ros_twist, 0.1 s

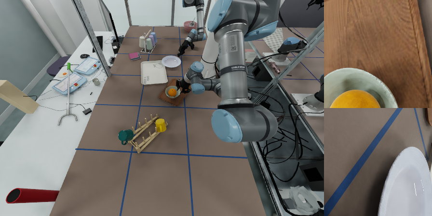R 234 -313 55, 54 64 -55, 36 41 84, 25. L 258 313 125, 25 -22 -94, -72 61 -33, 33. Camera 377 1048 914, 2 -57 -82, -100 -3 -1

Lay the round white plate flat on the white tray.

right_twist: {linear: {x: 0.019, y: 0.020, z: -0.029}, angular: {x: 0.00, y: 0.00, z: 0.00}}
right_gripper: {position: 0.026}
left_twist: {linear: {x: 0.000, y: 0.000, z: 0.000}, angular: {x: 0.00, y: 0.00, z: 0.00}}
left_gripper: {position: 0.033}
